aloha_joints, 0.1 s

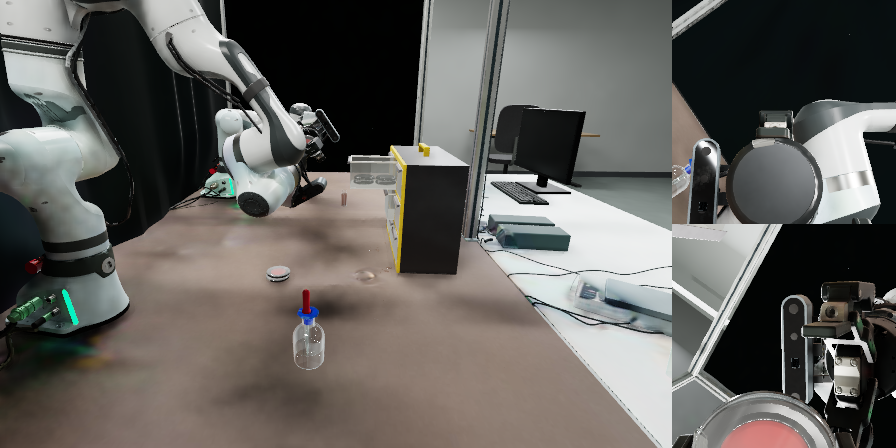R joints -9 7 25 -148 121 93 -12, 440 -156 328, 23 95 22, -80 32 -52, 61. L joints 23 95 -87 -126 6 200 33, 435 -76 327, 13 -99 2, -56 -5 83, 81. Camera 557 -1227 462, -3 95 -32, 100 4 1
[0.395, 1.651, -1.522, -2.206, 0.107, 3.495, 0.584, 0.91, -0.166, 0.122, 0.441, -2.583, 2.117, 1.621, -0.213, 0.69]

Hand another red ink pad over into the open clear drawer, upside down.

[0.394, 1.648, -1.521, -2.206, 0.112, 3.495, 0.578, 0.91, -0.164, 0.122, 0.441, -2.579, 2.119, 1.617, -0.212, 0.24]
